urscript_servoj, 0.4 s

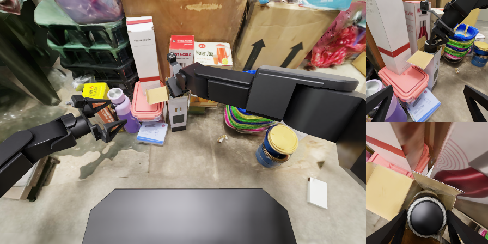R joints -57 8 86 -65 -67 -26 42, 668 42 313, 46 28 -84, 54 -84 1, 56. L joints 4 -48 -24 88 37 -33 3, 519 240 362, 64 -73 -25, -75 -66 -1, 99. Torso joints 301. Base. Camera 221 22 805, 51 -1 -86, 0 -100 1
servoj([-0.9974, 0.1468, 1.5023, -1.1329, -1.1688, -0.4491, 0.7270]) # right
rq_move(113) # right
servoj([0.0777, -0.8372, -0.4208, 1.5365, 0.6447, -0.5699, 0.0546]) # left
rq_move(1) # left
set_torso([0.301])
set_base([0.000, 0.000, 0.0000])

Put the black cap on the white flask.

servoj([-0.9889, 0.1449, 1.5050, -1.0262, -1.1312, -0.1750, 0.6853]) # right
rq_move(215) # right
rq_move(0) # left
